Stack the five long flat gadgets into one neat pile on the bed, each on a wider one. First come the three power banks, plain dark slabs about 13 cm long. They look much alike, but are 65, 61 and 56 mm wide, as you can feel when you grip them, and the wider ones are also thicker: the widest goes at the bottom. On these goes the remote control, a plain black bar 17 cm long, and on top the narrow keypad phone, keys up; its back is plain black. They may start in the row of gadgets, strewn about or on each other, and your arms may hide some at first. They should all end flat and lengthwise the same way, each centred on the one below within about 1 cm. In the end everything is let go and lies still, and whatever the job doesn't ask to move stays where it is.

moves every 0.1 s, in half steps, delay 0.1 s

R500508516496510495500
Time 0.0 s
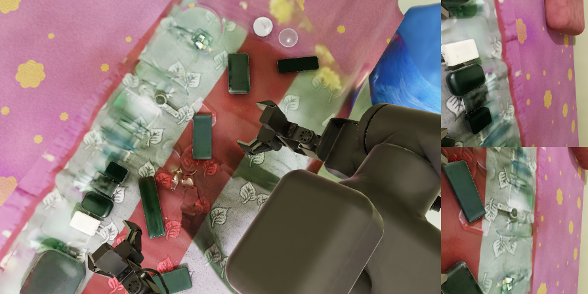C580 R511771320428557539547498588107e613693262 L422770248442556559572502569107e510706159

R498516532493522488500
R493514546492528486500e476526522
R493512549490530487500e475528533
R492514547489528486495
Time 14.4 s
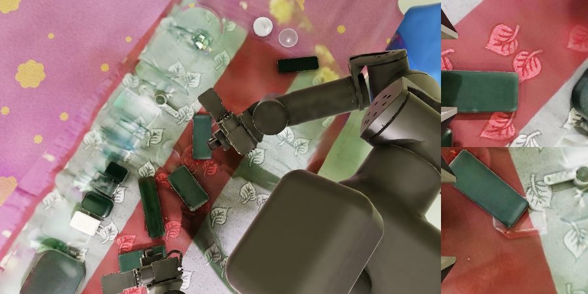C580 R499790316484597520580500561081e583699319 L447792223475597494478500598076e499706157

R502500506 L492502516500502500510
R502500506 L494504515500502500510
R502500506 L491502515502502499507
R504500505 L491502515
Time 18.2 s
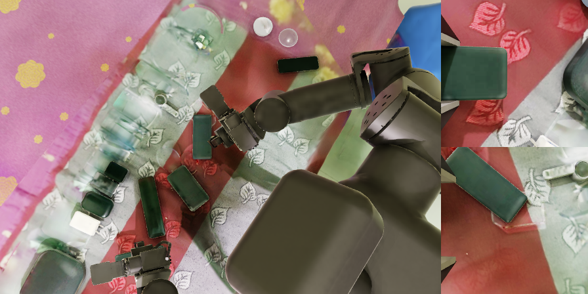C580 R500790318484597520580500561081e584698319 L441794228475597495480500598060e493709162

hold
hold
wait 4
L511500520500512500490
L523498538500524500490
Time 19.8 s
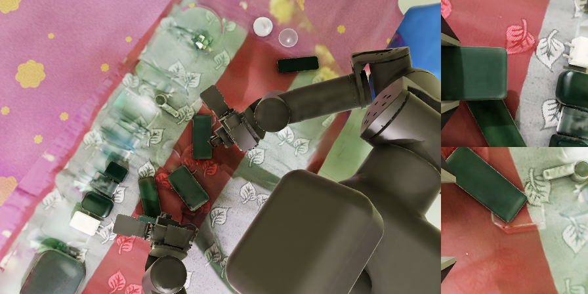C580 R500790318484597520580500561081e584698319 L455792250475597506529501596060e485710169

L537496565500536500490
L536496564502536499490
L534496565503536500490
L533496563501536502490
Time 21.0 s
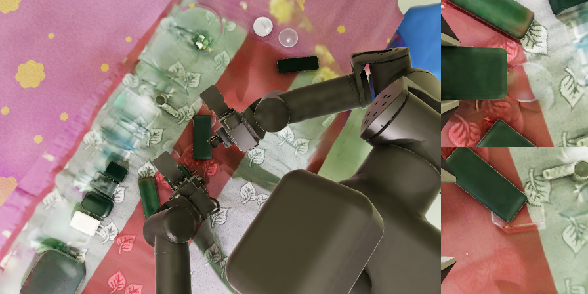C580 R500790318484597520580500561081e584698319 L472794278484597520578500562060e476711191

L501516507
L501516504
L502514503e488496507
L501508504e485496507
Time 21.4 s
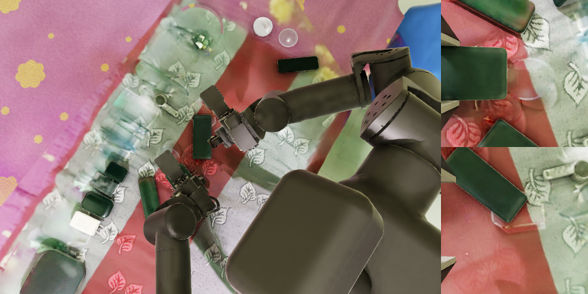C580 R500790318484597520580500561081e584698319 L473797279485597520579500561060e475711193

L498508501
L498512501
L500514503
L501508504
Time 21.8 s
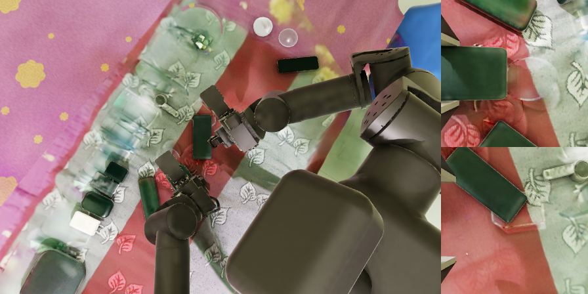C580 R500790318484597520580500561081e584698319 L473799279485597520579500561060e474711193

L502502506501502502518
L501500504501502502518
L500500503500500500515
hold
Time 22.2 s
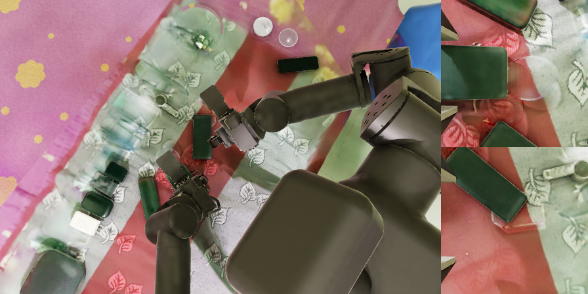C580 R500790318484597520580500561081e584698319 L473800279484597520579501561075e474711194

hold
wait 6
R493500501500508500500 L500472497
R486502498501516502500 L498444494
R478504495501522502500 L481446479
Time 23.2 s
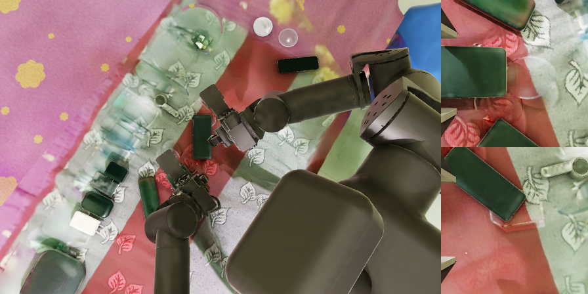C580 R500790318485597521582500558081e583699318 L473796279484597520579501561077e473710193

R478506492500524500500 L469462461
R475506492500526500500 L460478447
R477506493500526500500 L459486446
R477506490498526501500 L459492443
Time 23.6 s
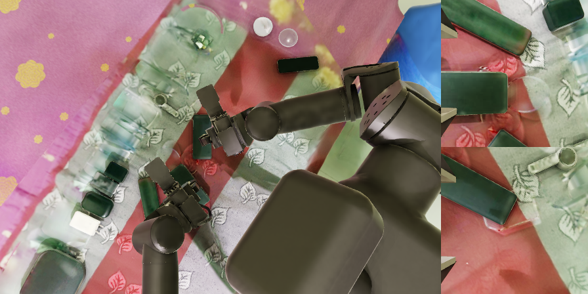C580 R495791318489596524591500542081e579703313 L467788272484597520579500561077e469709184

R477506493498526501500 L458494444
R477506493499524498500 L461494444
R477506493500524500500 L459494443
R473504496501526502500 L459494443
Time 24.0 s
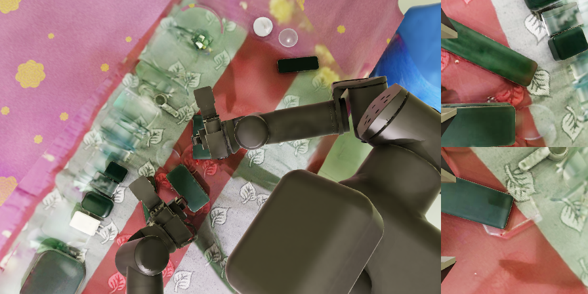C580 R490793316493596525597500525081e574707307 L458787261484597520579500561077e464705174

R478506495500524500500 L460494447
R485502494500516500500 L474496464
R488502497500512500500 L481496469
R489502499500512500500 L483496470
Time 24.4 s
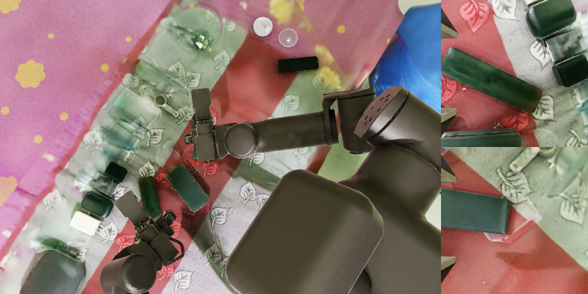C580 R487793316497596526599500511081e569709302 L452786253484597520579500561077e461701167

R488502497500512500500 L478496469
R490502497500510500500 L484498477
R493500498500506500500 L490498485
R494500499500506500500 L492498486
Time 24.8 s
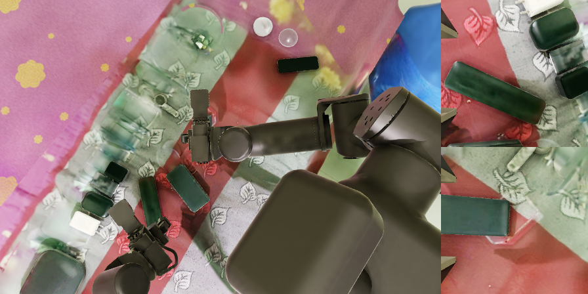C580 R485794315499596526600500504081e566710299 L448785248484597520579501561077e459698163

R494500499 L493498488
R496500498500504500500 L492500486
R497500500500506500500e492498509 L494500487
R496500498e490496510 L493498485
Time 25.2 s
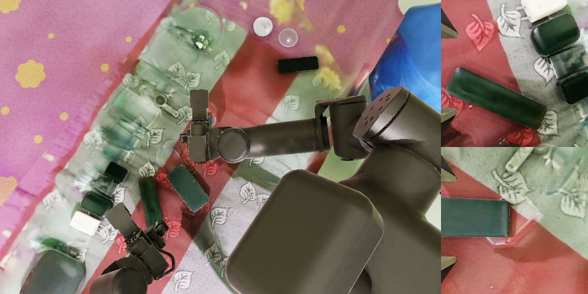C580 R484794315499597526600500501081e565710299 L447785246484597520579500561077e458697162

R494500499502502499500 L492498486
L494500489
L498500494
hold
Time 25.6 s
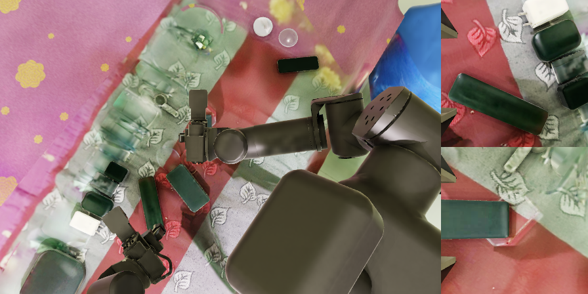C580 R483794315500596526600500499081e563710300 L445785244484597520579500561077e458696160

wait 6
R501512507
R498524514
R500530516
R498528514
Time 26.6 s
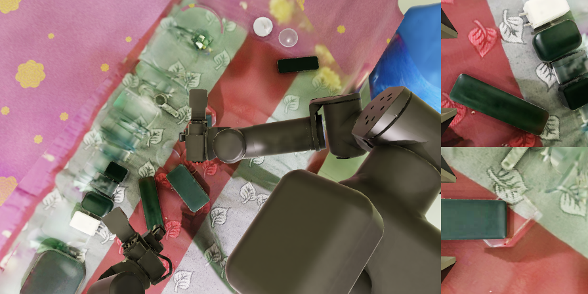C580 R483797317500596527600500499081e562710300 L445785244484597520579500561077e458696160

R499526508
R498524504
R500520500e489496509
R500516500e492496512
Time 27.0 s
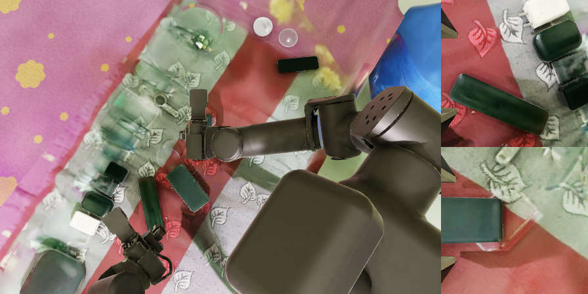C580 R483802318500596526600500499081e559710299 L445785244484597520579500561077e458696160

R500510503
R501506502
R500504500498500501461
R499502498498500501461
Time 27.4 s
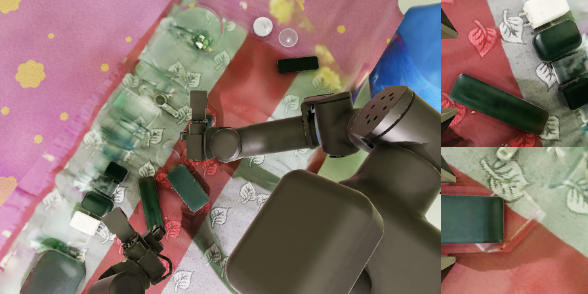C580 R483804318500596527600500499076e558709300 L445785244484597520579500561077e458696160

R500500500500500500471
R500500500500500500488
R500500500500500500488
R500500500500500500488
R500482500
R500464500
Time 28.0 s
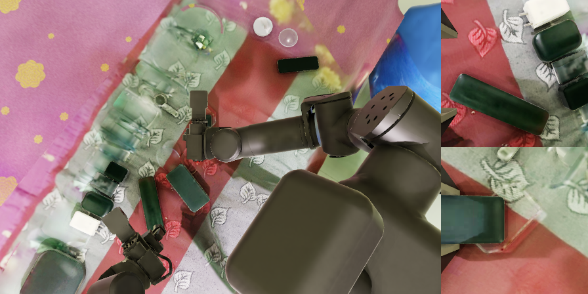C580 R483804318501596526600500499055e558709301 L445785244484597520579500561077e458696160

R497446502
R500438503
R497460502
R498486501
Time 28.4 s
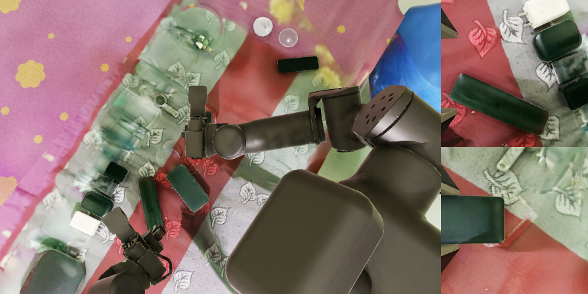C580 R483794318501596526600500499055e562709303 L445785244484597520579500561077e458696160

hold
hold
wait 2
R496482485500492500490
R492466471500484500490
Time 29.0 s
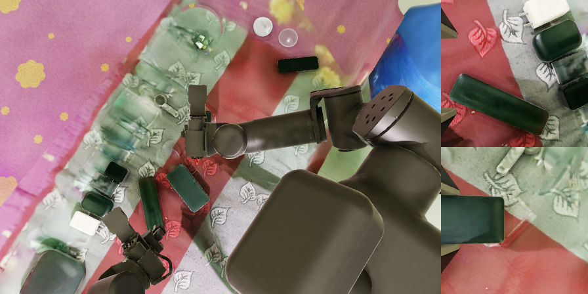C580 R483793318500596526600500500055e563709304 L445785244484597520579500561077e458696160

R483470447498474501490
R480482434500468500490
R478492428500466500490
R477496429500466500490
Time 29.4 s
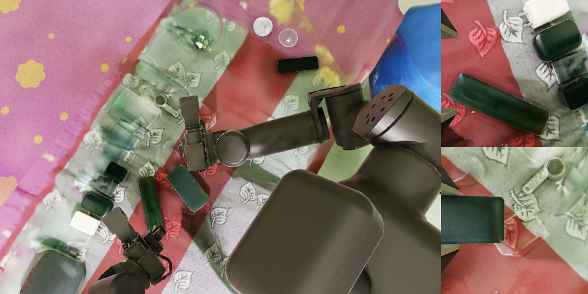C580 R480788307496596526598499518055e564709304 L445785244484597520579500561077e458696160

R475498427498466501490
R475498427498466501490
R475498427501466502490
R477498429501466502490
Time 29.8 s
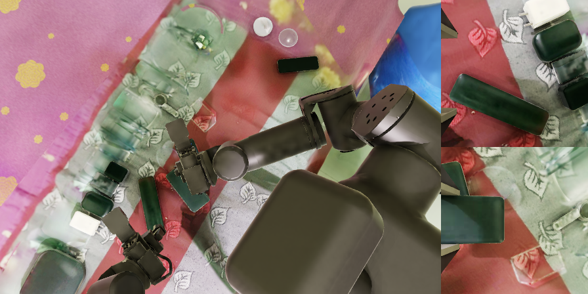C580 R476788293490596524591500541055e561709303 L445785244484597520579500561077e458696160

R487500454500480500490
R488508466500484500490
R488514466500482500490
R487514462498482501490
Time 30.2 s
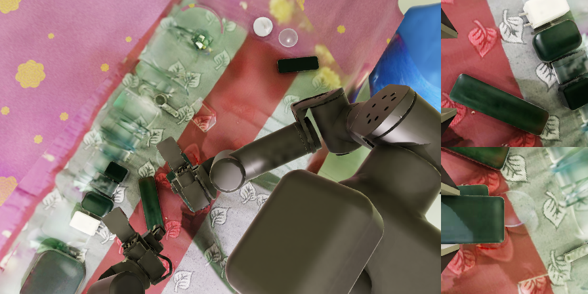C580 R473789284486596523584500554055e558709302 L445785244484597520579500561077e458696160

R491510476500488500490
R496514488
R496518495
R498518497e488496504
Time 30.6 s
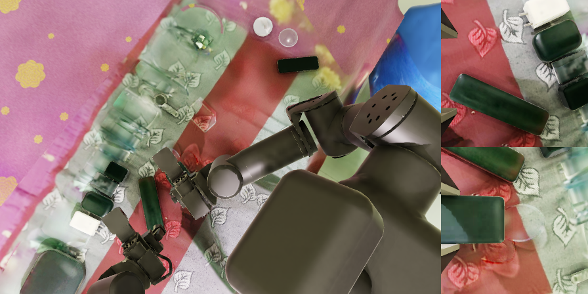C580 R472791280484596521580500560055e555709300 L445785244484597520579500561077e458696160

R498516497e488496507
R499510498
R499510498
R498512497
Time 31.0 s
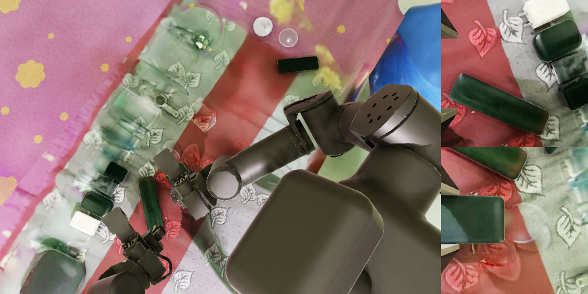C580 R472794280484596522580499560055e553709301 L445785244484597520579500561077e458696160

R499512498
R499510498
R498504497500500500519
R498500497498500501519
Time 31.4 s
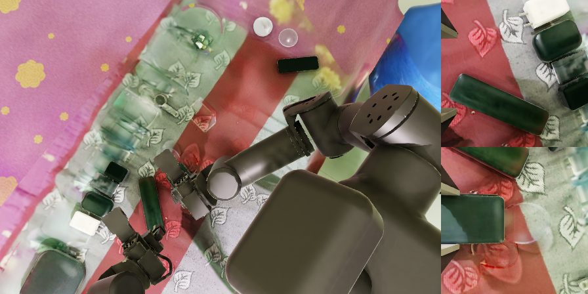C580 R472796280484596521580500560056e553709300 L445785244484597520579500561077e458696160

R499500498498500501515
hold
hold
hold
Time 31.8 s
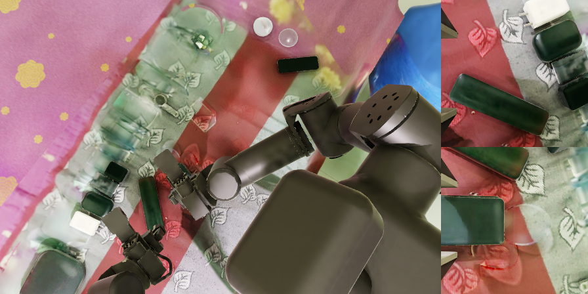C580 R472796279484596521580500560072e553709301 L445785244484597520579500561077e458696160

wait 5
R502472503502498499500 L501502504500504500500
R504444505 L502504509500508500500
R515444519498492501500 L501506514500512500500
R529458533498488501500 L502506519500512500500
R543476550503486500500 L503506520500512500500
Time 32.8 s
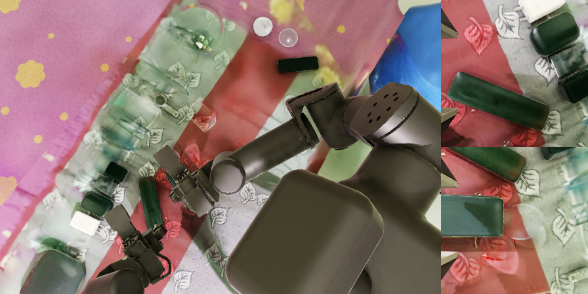C580 R475788282484597520578500563072e557707306 L445785245485597521583500556077e457696162

R543486548501486502500 L505508522500514500500
R546492548500486500500 L503508520500516500500
R547492549500486500500 L502508522500514500500
R547492549500484500500 L502508522500514500500
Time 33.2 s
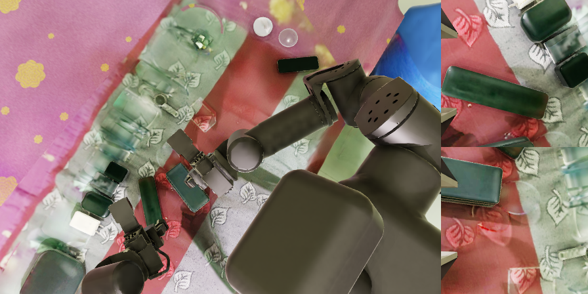C580 R484785291482597518571500570072e567703316 L446787249488597522588500547077e455697165

R546492551502484499500 L505506522500514500500
R546492551503486500500 L503506520500514500500
R544492549501486502500 L502508522500516500500
R547494549500484500500 L502508522500516500496
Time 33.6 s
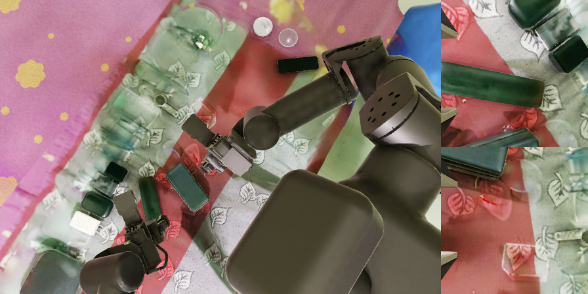C580 R493784301479596516563500577072e575696325 L447789253490597524592500538077e454697170

R547492549502484499500e542464528 L503506520500514500500
R548492551502486499500e543464525 L502506519500512500500
R546494545500488500500 L502506519500512500500
R529496530502492499500 L502504512500508500500
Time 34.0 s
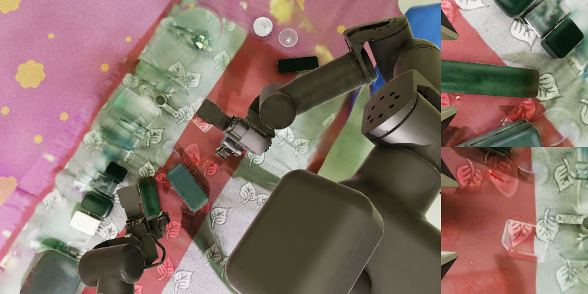C580 R503783311478597514555501584072e584689331 L447790256493597525596500529074e452697173

R524496524502492499500 L502502509500506500500
R522496521500490500500 L501504507498506501500
R525498528502492499500 L502502509
R519498521500494500500 L502502509500504500500
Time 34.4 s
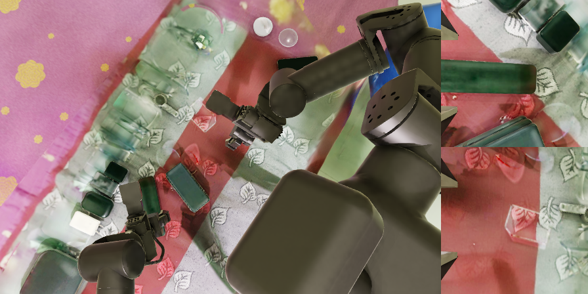C580 R508782317477597513550500587072e588683334 L447791258493597524597500525074e451697175

R512498511 L501502504
R511498507502496499500 L501500504
R511498507 L502500506500502500500
R512498511500496500500 L501500507
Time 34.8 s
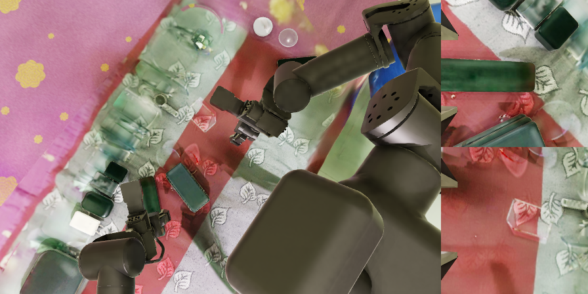C580 R511782319477597512548500588072e589681336 L447791258494597525597500524074e451697176

R510500510 L501502504500504500500
R509500508502496499500 L501502504
R509498508 L501500504
R508498507500496500500 L501500504
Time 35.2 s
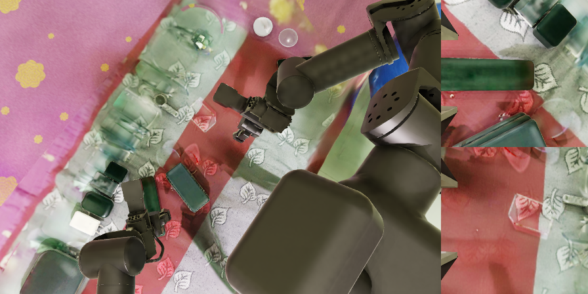C580 R513781321477597512546500589072e590679337 L447791259494597525598500522074e450697177

R505500503
hold
hold
hold
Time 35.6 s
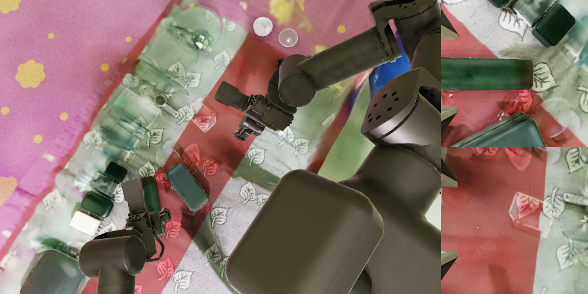C580 R513781322477597512545500589072e591678337 L448791259494597525598500522074e450697178

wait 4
L497514515
L494526531
L496530537
L493528533
L497530518
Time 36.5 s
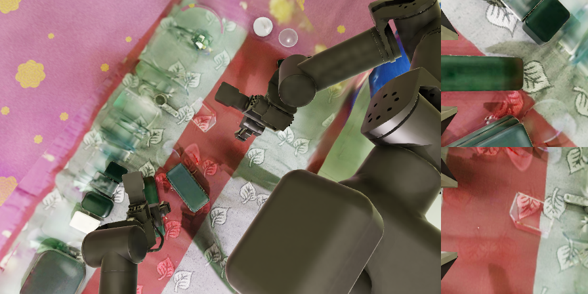C580 R513781322477597512545500589072e591678337 L447796265494597525598500522074e451699184

L498532507
L500530497
L502524499
L502516499
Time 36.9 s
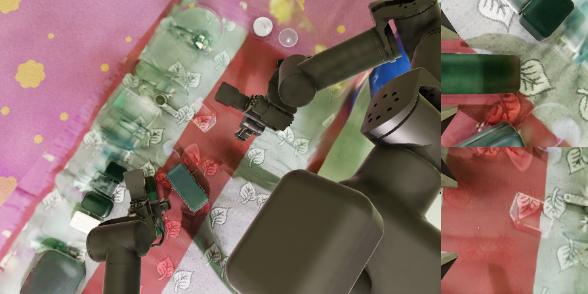C580 R513781322477597512545500589072e591678337 L446802267494597525598501522074e453700188

L502510499
L500504500500502500460
L503500500500502500460
L501500502503500500470
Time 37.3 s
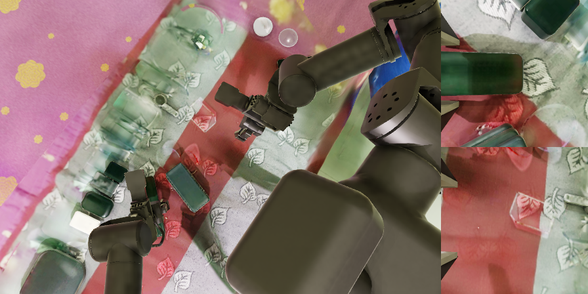C580 R513781322477597512545500589072e591678337 L446804266494597525598501521056e453700189

L500500500502500499485
L500500497500500500485
L500500497500500500485
L500478500
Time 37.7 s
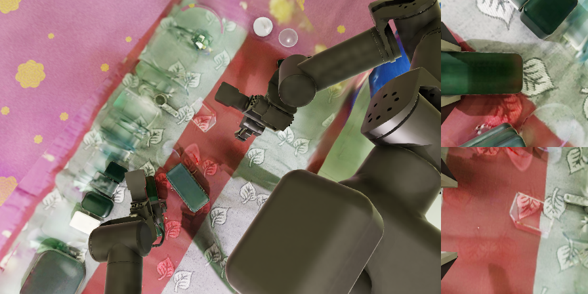C580 R513781322477597512545500589072e591678337 L446804267494597525598501521048e453700188

L500456500
L498434504
L497424505
L495450507
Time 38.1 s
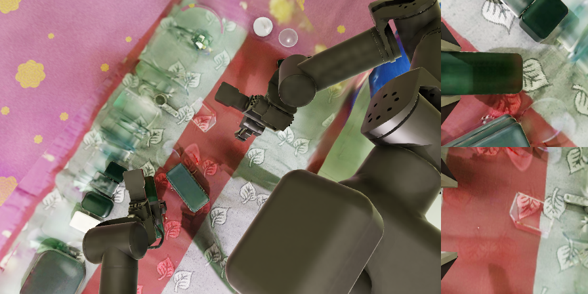C580 R513781322477597512545500589072e591678337 L447795266495597524598500521048e451699185

L495482507e505504496
Le507506499
L502498503
L502498503
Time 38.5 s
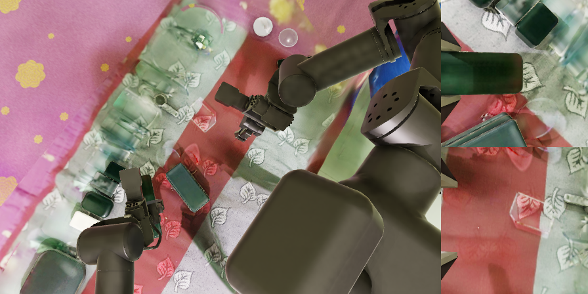C580 R513781322477597512545500589072e591678337 L446791266494597525598501521048e451698183

L501498504
hold
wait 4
R515504516500494500500 L504490502500498500490
R531506532500490500500 L508480504500496500490
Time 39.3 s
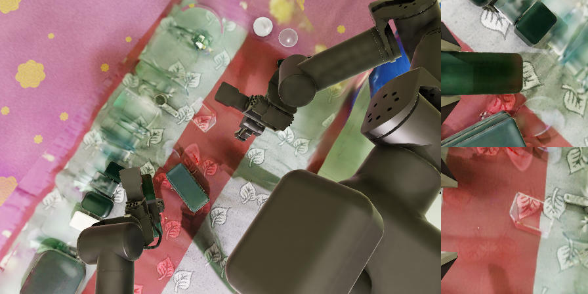C580 R514781322476597511544500590072e591677337 L446790266494597525598501521048e451698183

R547510549502488499500 L517474509500492500490
R550512553502488499500 L524474511500490500490
R554512554503488498500 L532482515502488499490
R552512553502486499500 L534488514500486497490
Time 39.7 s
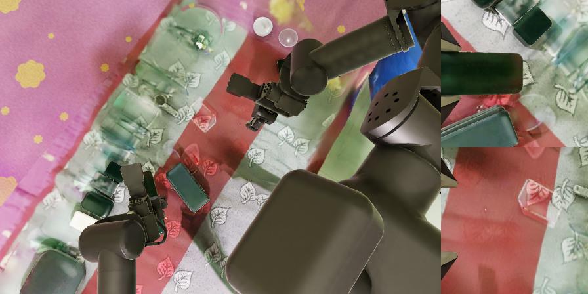C580 R522783330475596509535501594072e595672339 L449785268491597525596502527048e454700184

R554512552502486499500 L538494513500486497490
R552512553502488499500 L535496515500486500490
R551512551500488497496 L538500516499486498490
R552514553502488499500 L539500517500484497490
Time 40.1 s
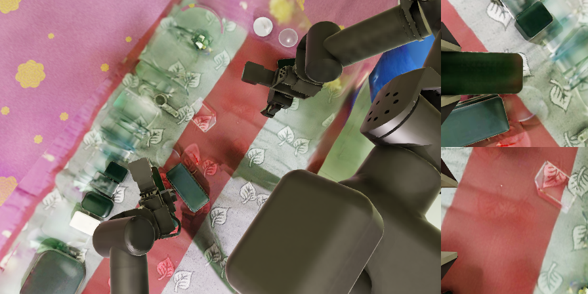C580 R531785340474596506524500597072e599666340 L456784271489597524593502537048e460704185

R551512554502488499500 L537502514502484499490
R554512552502488499500 L538502513500486497490
R551512551502488499500 L541502513500486497490
R554514552502486499500 L538502516499484498490
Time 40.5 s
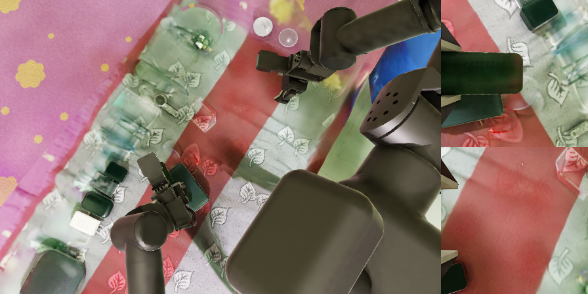C580 R541788350474596504514500599069e601662341 L462784275487596523588501547048e467708187

R552512553502486499500 L540506512499484498490
R554512552500488497500 L538506516502484499490
R554512552502488499500 L534514511499486498490
R554512552502488499500 L532520511499488498490
